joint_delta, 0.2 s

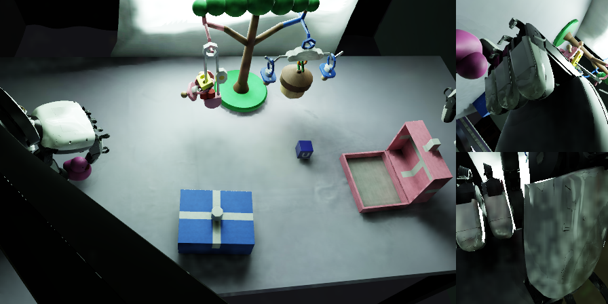R joints -64 -21 54 -9 42 -9, 382 -302 183, -4 56 -83, -100 -7 0, 34, tips 14 101 78, 14 41 83, 21 74 13, 39 72 5, 56 71 -7. L joints 90 -64 112 29 -82 25, 407 394 31, -28 -21 -94, 59 -81 1, 37, tips 25 -101 79, 27 -37 82, 20 -73 15, 36 -72 4, 53 -71 -8. Camera -5 209 702, 54 -14 -83, -9 -99 11

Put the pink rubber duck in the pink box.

R500500500500500500498t500500500i500500500r500500500 L501588348425517572463
